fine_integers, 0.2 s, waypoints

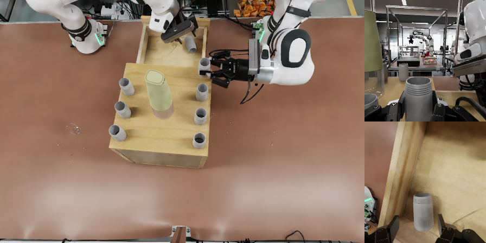R 203 44 287, -9 38 -92, 22 -89 -39, 64. L 423 96 397, -10 -100 -1, -100 10 0, 41. Camera 854 37 1046, -34 -2 -94, 0 100 -2
20256,4378,28714,-27186,-3351,593,6369,42311,9605,39677,11422,-12599,11318,4074

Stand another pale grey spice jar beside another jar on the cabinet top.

20259,4035,28342,-27287,-3466,652,6385,42308,9401,39743,11461,-12605,11219,91
